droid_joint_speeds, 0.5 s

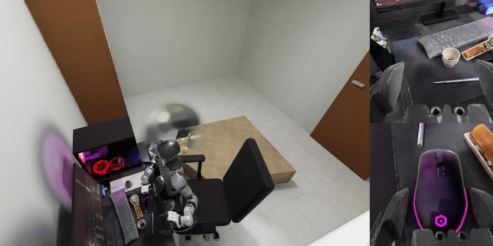R joints -13 -16 40 -8 -2 33 41, 209 47 23, 16 78 -61, 98 -22 -2, 73. L joints 19 22 71 -36 -16 48 -83, 173 282 182, 90 -35 -28, -35 -94 5, 84. Camera 188 689 1372, -29 -67 -69, -92 40 0

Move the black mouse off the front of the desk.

[-0.01, 0.02, 0.01, 0.03, -0.01, -0.01, -0.01, 0.45, 0.00, 0.00, 0.00, 0.00, 0.00, 0.00, 0.00, 0.00]
